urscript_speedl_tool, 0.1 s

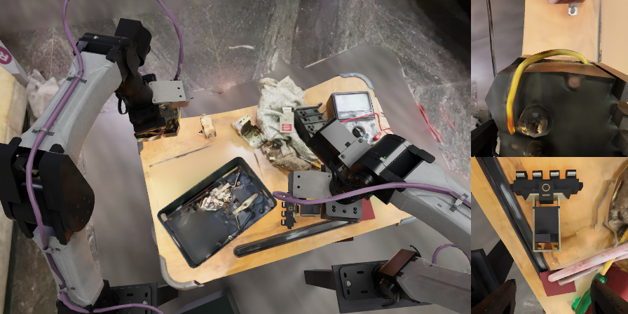R 193 661 137, -4 100 1, 9 -1 100, 53. L -187 686 341, 12 99 2, 26 -1 -97, 78. Camera 798, 0 95 33, 100 0 0

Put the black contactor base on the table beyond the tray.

speedl(in_tool([0.000, 0.000, 0.000, 0.00, 0.00, 0.00]), a=5) # right
rq_move(100) # right
speedl(in_tool([-0.005, 0.012, 0.052, -0.03, -0.03, 0.00]), a=5) # left
rq_move(62) # left
